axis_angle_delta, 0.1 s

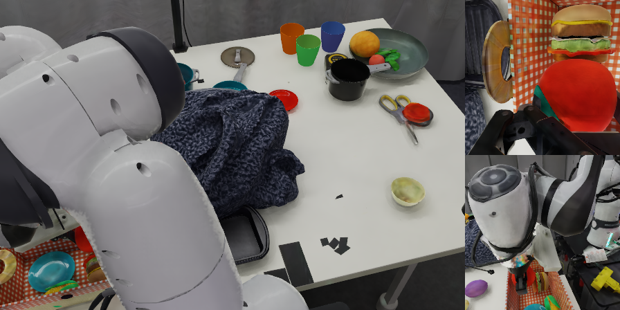R 435 181 92, -2 -35 -93, 0 94 -35, 72. Camera -175 33 965, 64 -17 -75, -25 -97 0

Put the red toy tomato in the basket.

position: 0.5 0.0 -2.4; rotation: 0.49 -0.87 0.06 1.3; gripper: 3.2
